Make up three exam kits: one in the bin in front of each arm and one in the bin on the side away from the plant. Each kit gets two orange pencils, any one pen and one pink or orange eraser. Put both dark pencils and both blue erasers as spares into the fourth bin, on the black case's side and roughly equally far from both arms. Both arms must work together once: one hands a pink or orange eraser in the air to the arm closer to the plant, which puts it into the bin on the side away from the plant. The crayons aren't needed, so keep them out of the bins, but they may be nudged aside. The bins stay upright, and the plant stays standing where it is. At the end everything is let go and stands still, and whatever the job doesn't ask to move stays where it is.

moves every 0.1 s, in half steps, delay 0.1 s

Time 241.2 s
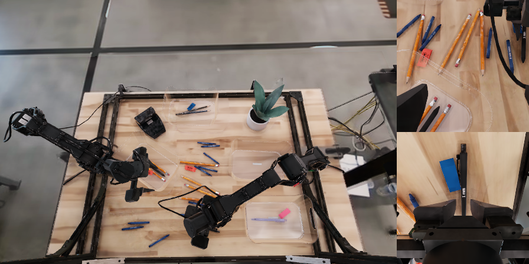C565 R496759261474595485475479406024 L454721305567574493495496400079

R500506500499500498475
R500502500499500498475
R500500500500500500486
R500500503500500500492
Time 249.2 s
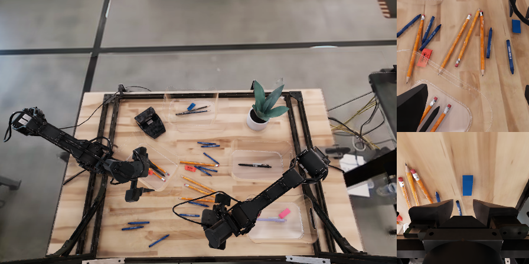C565 R507754264463593506483500401034 L454721305567574493495496400079

hold
hold
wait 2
R499508498
R500516500
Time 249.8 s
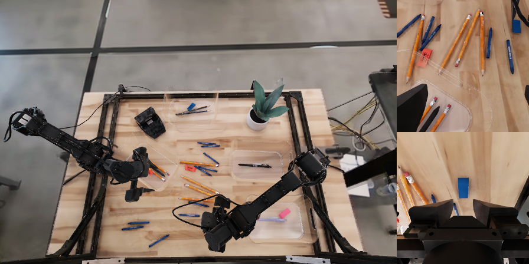C565 R507755263463593506483500401034 L454721305567574493495496400079

R501522502
R500520500
R500516500
R500516500
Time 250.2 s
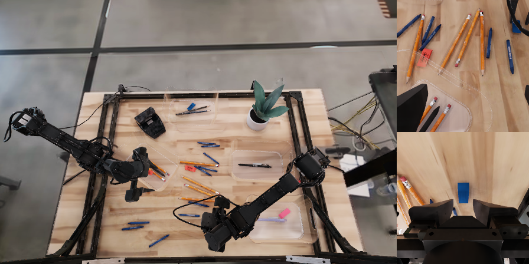C565 R507759263463593506483500401034 L454721305567574493495496400079

R500514500
R498514501
R500510500
R500506500499502498465
